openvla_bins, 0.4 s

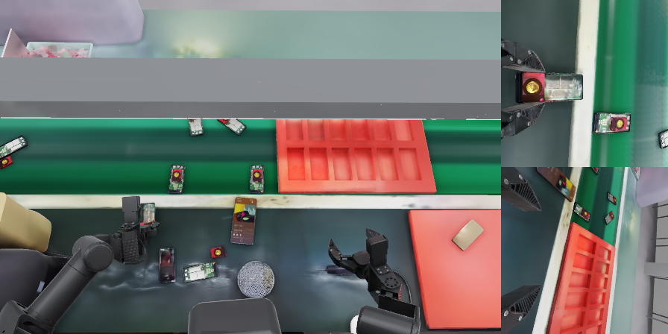R 286 191 1170, -24 -47 85, 96 -24 14, 108. L -344 196 1320, -5 -6 100, 100 -7 5, 50. Camera 1334, 1 -41 -91

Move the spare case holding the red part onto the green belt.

128 128 128 128 128 128 255 129 90 148 128 131 132 92
